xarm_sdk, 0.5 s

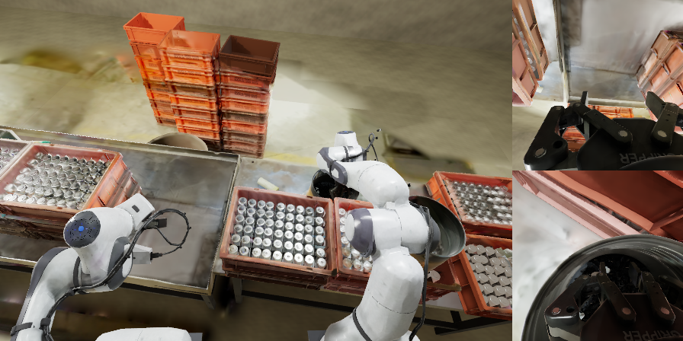R 562 -410 129, -42 -14 -90, -40 92 4, 41. L 348 359 362, 49 0 -87, 1 100 1, 88. Camera -42 33 1126, 62 -3 -78, -2 -100 3
right.set_servo_cartesian([562.0, -410.4, 128.5, 177.3, -26.3, -155.1])
right.set_gripper_position(391)
left.set_servo_cartesian([347.6, 359.0, 361.6, 179.6, 29.2, 179.5])
left.set_gripper_position(844)

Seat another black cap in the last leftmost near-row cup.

right.set_servo_cartesian([571.7, -419.3, 126.1, 179.7, -28.0, -156.0])
right.set_gripper_position(388)
left.set_gripper_position(850)
